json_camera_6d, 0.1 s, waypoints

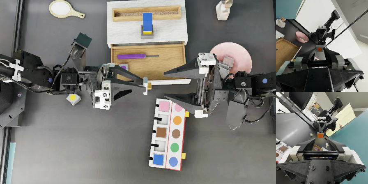R 78 -15 616, -100 -2 6, -2 -86 -52, 49. L 7 -17 630, 100 2 -1, -2 52 -85, 31. Camera 804, -4 -24 -97
{"right": {"position": [0.078, -0.015, 0.616], "rotation": [-0.060, 0.516, -0.854, -0.018, -0.856, -0.516], "gripper": 0.049}, "left": {"position": [0.007, -0.017, 0.630], "rotation": [0.011, -0.853, -0.522, -0.020, 0.522, -0.853], "gripper": 0.031}}

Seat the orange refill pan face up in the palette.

{"right": {"position": [0.068, -0.016, 0.619], "rotation": [-0.049, 0.523, -0.851, -0.006, -0.852, -0.524], "gripper": 0.050}, "left": {"position": [0.010, -0.020, 0.622], "rotation": [-0.005, -0.854, -0.520, -0.038, 0.520, -0.853], "gripper": 0.021}}
